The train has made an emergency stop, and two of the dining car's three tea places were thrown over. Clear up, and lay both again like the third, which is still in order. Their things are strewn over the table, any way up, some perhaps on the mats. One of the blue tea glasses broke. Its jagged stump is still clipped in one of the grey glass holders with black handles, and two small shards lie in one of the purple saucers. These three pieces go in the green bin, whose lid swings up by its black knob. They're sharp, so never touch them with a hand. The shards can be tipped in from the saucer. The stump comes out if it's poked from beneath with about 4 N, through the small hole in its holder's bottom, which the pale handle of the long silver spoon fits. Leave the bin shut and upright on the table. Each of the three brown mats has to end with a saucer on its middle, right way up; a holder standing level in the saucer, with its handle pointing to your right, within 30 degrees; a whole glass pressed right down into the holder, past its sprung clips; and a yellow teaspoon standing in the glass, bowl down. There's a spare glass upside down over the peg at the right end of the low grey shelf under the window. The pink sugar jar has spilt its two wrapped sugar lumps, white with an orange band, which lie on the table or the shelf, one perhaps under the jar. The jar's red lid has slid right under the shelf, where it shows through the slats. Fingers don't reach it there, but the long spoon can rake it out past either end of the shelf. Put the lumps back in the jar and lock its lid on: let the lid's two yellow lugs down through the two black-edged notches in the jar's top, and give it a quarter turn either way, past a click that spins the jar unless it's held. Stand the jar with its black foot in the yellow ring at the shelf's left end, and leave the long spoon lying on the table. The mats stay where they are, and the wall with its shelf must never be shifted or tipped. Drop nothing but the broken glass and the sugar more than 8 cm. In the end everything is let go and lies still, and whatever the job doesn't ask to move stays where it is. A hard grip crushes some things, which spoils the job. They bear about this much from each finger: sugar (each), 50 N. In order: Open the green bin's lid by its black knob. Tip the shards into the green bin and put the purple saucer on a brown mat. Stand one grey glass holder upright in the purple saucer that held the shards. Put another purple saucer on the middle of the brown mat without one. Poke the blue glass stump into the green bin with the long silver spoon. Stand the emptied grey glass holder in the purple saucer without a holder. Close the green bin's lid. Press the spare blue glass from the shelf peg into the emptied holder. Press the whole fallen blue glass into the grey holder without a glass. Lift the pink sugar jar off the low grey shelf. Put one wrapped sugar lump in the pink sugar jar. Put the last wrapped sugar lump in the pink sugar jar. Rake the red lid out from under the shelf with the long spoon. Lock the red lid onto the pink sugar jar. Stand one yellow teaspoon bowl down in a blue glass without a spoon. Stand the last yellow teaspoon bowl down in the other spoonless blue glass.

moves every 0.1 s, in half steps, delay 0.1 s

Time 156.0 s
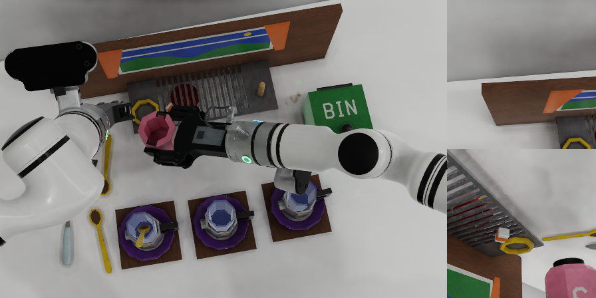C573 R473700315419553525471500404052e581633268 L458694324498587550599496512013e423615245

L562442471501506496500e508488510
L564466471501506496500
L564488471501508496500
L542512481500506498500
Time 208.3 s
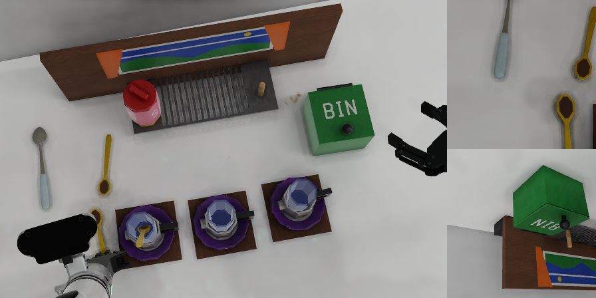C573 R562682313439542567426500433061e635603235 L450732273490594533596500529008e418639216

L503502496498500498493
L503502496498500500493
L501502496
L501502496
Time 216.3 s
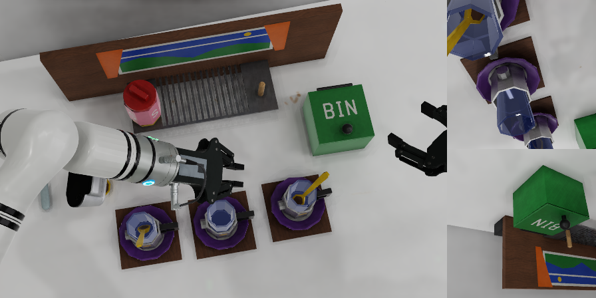C573 R562682313439542567426500433061e635603235 L503697299563577507511482598018e433630244

L411518530529552538500
L411518532528552538500
L411518532528550538500
L411518532529550538500
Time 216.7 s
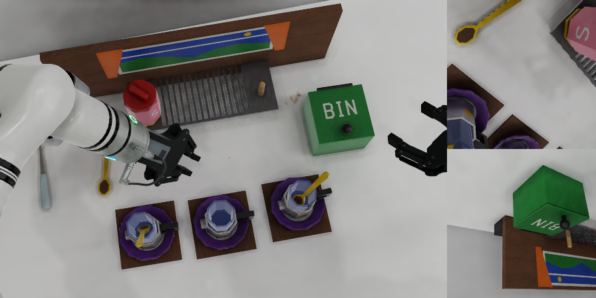C573 R562682313439542567426500433061e635603235 L485702305543590504554471579018e436621251

L410520534529552538500
L412522534530552536500
L412522534530550536500
L411528532530550536500
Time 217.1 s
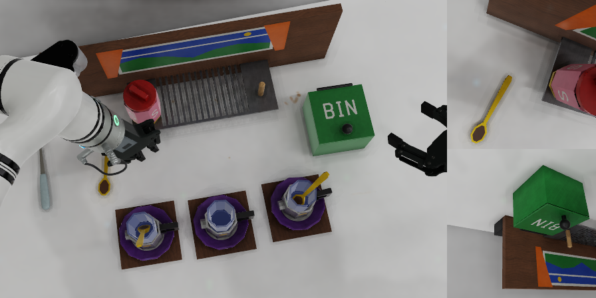C573 R562682313439542567426500433061e635603235 L468706311521597513586476545018e434618251

L413532532528550536500
L426538527525542531500
L441542523522536526500
L463540515515526517500
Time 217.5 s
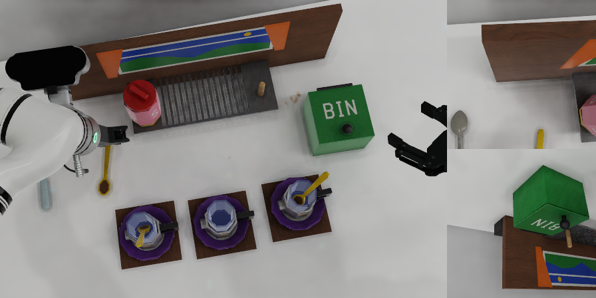C573 R562682313439542567426500433061e635603235 L452713318504596527599493509018e430621247

L482538509508514510500
L495522503503506505500
L498510500
hold
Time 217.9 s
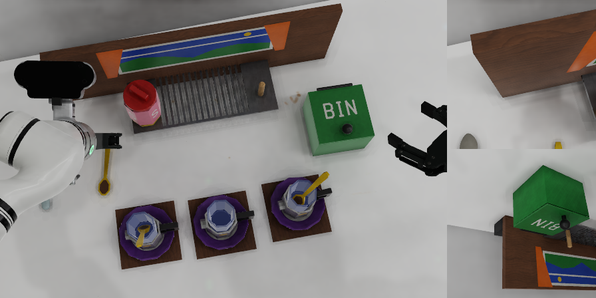C573 R562682313439542567426500433061e635603235 L449719319501595532600499499018e429624245

hold
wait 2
L498514502500500500507
L497528504500500500507
L502538502500500500505
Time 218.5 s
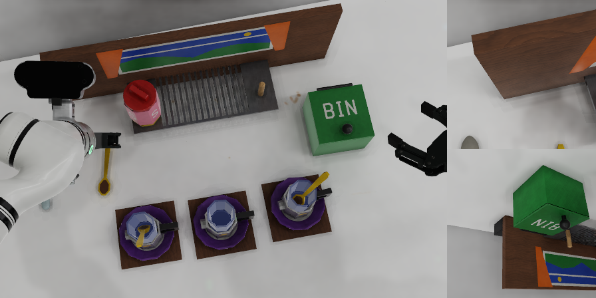C573 R562682313439542567426500433061e635603235 L448721320501594533600500498022e430625246

L504540503
L504536503
L504530503
L506524503
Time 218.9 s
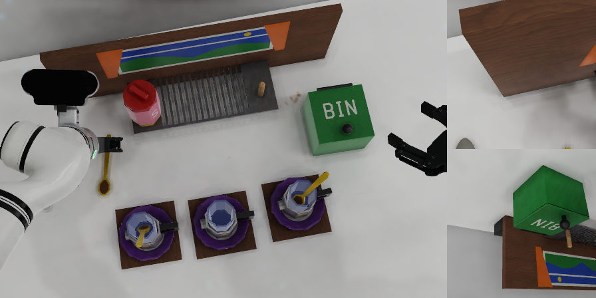C573 R562682313439542567426500433061e635603235 L448728321500594533600500498024e434628246

L506518503
L506512503
L506508503
L504504503500498500492
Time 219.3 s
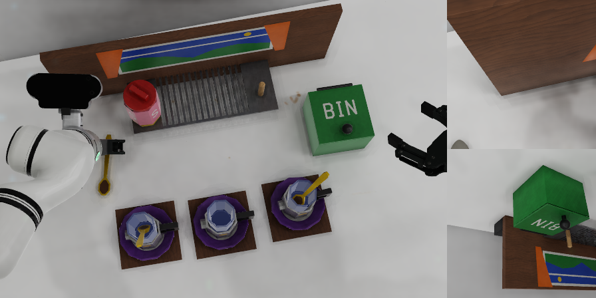C573 R562682313439542567426500433061e635603235 L448731321500594533600500498024e437630247

L504504501500498500492
L502506500500500500488
L500506500500500500492
L500504498498500500486
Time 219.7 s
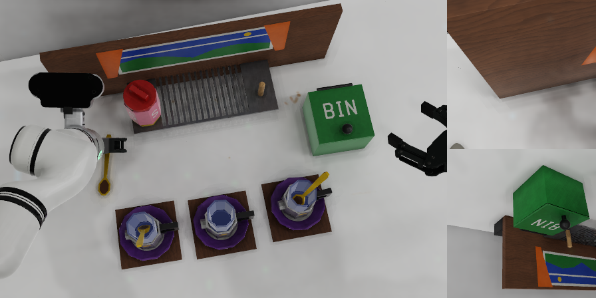C573 R562682313439542567426500433061e635603235 L448732322500594533600500499012e439630247

L501502496498500500490
L501502496498498500492
L501502496498500500492
L501502496500500500493
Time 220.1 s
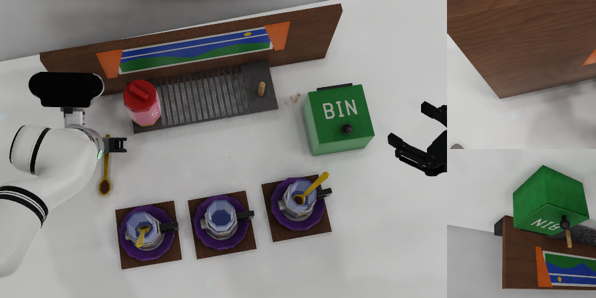C573 R562682313439542567426500433061e635603235 L448732322500594533600500498008e439630247

L501502496
hold
hold
hold
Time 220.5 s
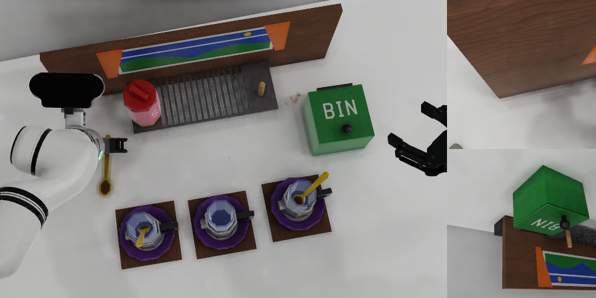C573 R562682313439542567426500433061e635603235 L449732322500594533600500498008e438630247

L498482498
L498464498
L498436500513512498493
L499420494523524498493
L496418479531530498493
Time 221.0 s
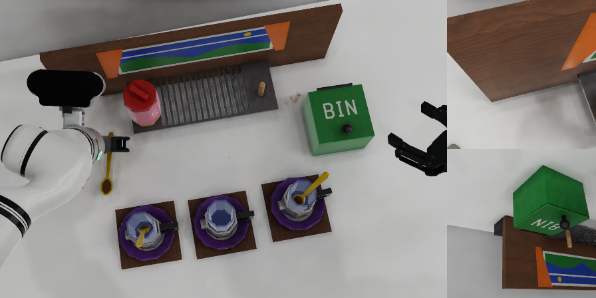C573 R562682313439542567426500433061e635603235 L451724320504593537600498492008e430627243

L501420474536532494493
L509426465534534490493
L513428464534534490493
L519428465535530486493
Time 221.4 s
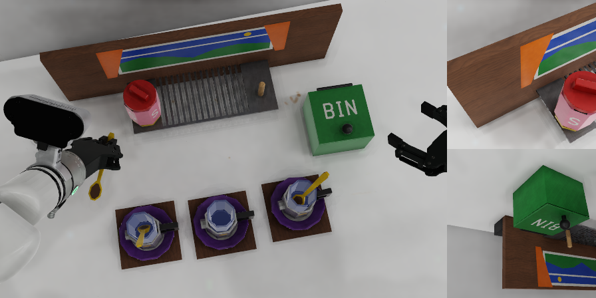C573 R562682313439542567426500433061e635603235 L455708315521581555594498467008e412623226

L525430464536528484493
L530436461534524482493e467464435
L536434460534522480493
L543436463535516476493
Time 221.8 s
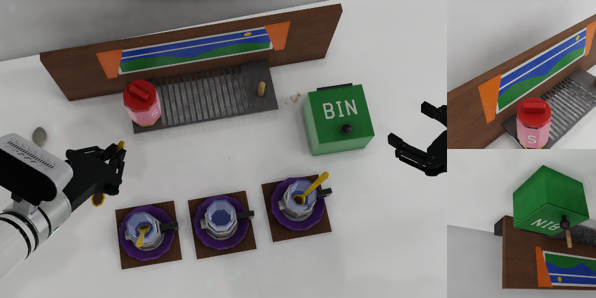C573 R562682313439542567426500433061e635603235 L462695307542562566585498447008e404617212

L547432468537514476493
L561440467537508476493
L565446465535502474493
L580458462532496471493
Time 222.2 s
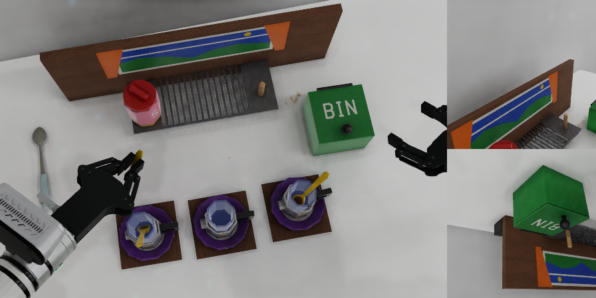C573 R562682313439542567426500433061e635603235 L472684300555536575580501441008e404619204

L584464467533492474493
L591474472529490475493
L594484477527490477493
L589502482517492483493
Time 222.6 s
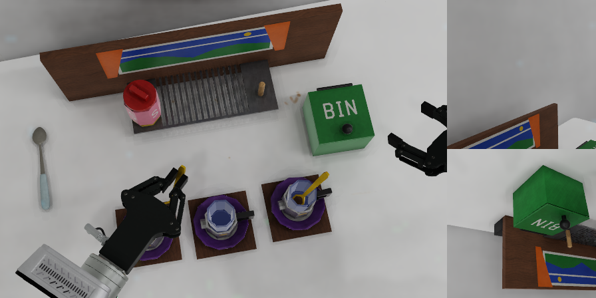C573 R562682313439542567426500433061e635603235 L488679294554511583584502445008e414637194

L581518489508496489493
L552522495503498494493
L529524497
L510510500
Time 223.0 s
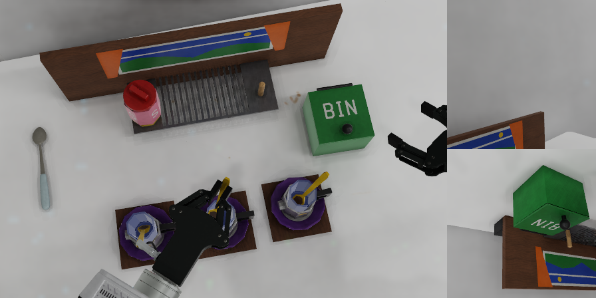C573 R562682313439542567426500433061e635603235 L500685292552504585585501448008e426649192

L508496500
L504488501
L504490501
L504490501
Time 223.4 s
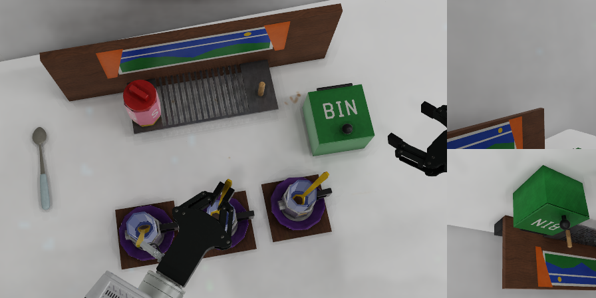C573 R562682313439542567426500433061e635603235 L501686292552504585585500448008e428650193

L504490499
L502492498
L502494500
hold
hold
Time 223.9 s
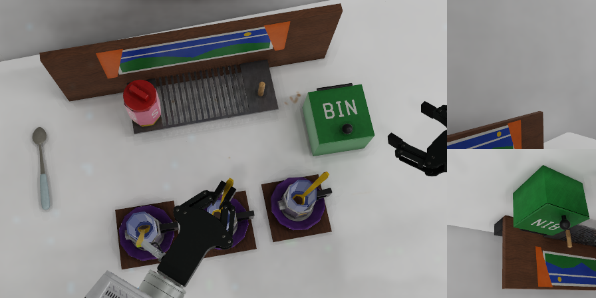C573 R562682313439542567426500433061e635603235 L501685292552503585585500448008e428650193

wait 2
L500516500
L500530500
L502538498
L502536500
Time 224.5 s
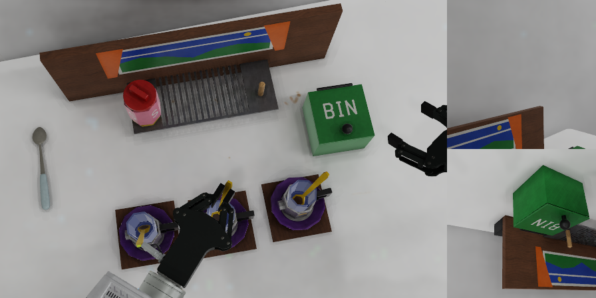C573 R562682313439542567426500433061e635603235 L501689292552503585585500448008e429651194

L502536500
L504532501
L504528501
L504526501
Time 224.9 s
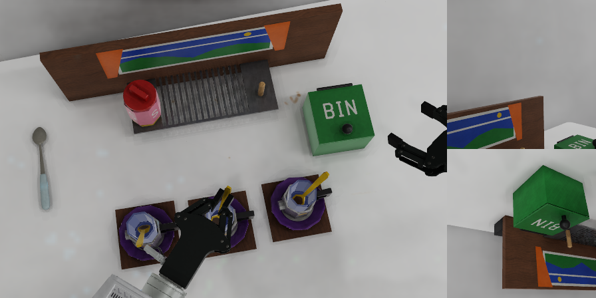C573 R562682313439542567426500433061e635603235 L501697292552503585585500448008e433653197

L504520501
L504514499
L504506501502502498514
L504502501502502500511
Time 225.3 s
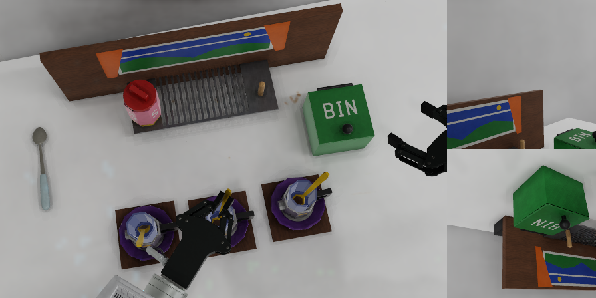C573 R562682313439542567426500433061e635603235 L501700292552503585585500448009e436655200

L504498501500500500508
hold
L496502499
L496504499
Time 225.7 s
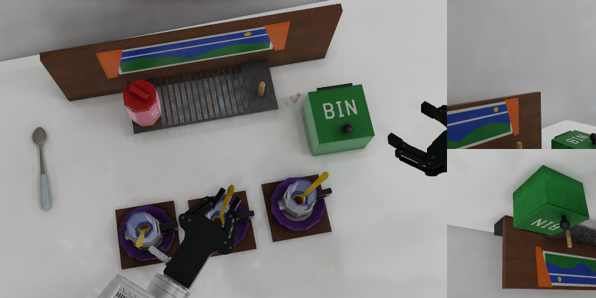C573 R562682313439542567426500433061e635603235 L502700292553502585585500447018e437655200

L496504499
hold
hold
hold
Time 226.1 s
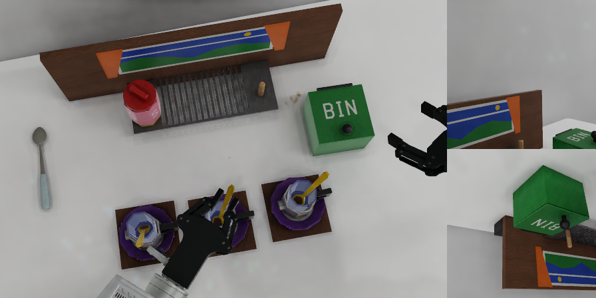C573 R562682313439542567426500433061e635603235 L501701292553503585585500447018e436655199

L492490486
L485480473
L471466462
L461450460497500504500
L437440466493500505500
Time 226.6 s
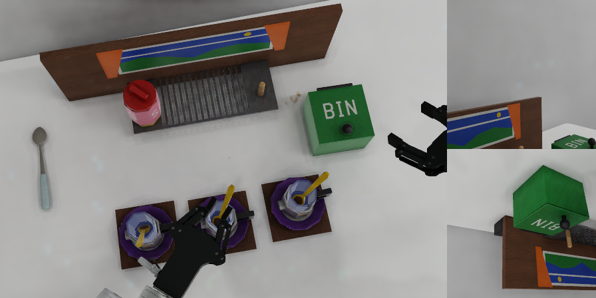C573 R562682313439542567426500433061e635603235 L498694287553502585585500447018e430651194

L415436474491498506500
L398444481490498508531
L393456482490498508531
L387468485490498510520
